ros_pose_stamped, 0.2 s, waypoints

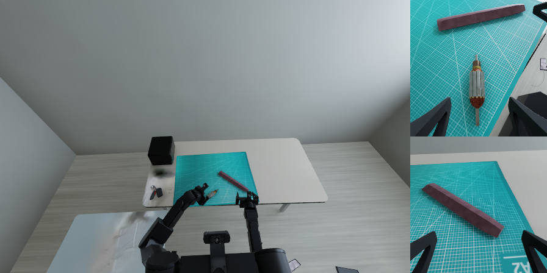R 448 -234 76, 94 -2 -34, -3 -100 -1, 99. L 446 31 104, 42 -59 -69, -83 -56 -2, 65. Camera -52 23 1222, 67 0 -74, -4 -100 -3
right_pose: {position: {x: 0.4478, y: -0.2337, z: 0.0760}, orientation: {x: 0.818, y: -0.016, z: 0.574, w: 0.003}}
right_gripper: {position: 0.0989}
left_pose: {position: {x: 0.4464, y: 0.0308, z: 0.1043}, orientation: {x: 0.811, y: -0.431, z: 0.354, w: 0.179}}
left_gripper: {position: 0.0646}

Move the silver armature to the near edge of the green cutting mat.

left_pose: {position: {x: 0.4471, y: 0.0330, z: 0.1007}, orientation: {x: 0.817, y: -0.425, z: 0.347, w: 0.178}}
left_gripper: {position: 0.0656}
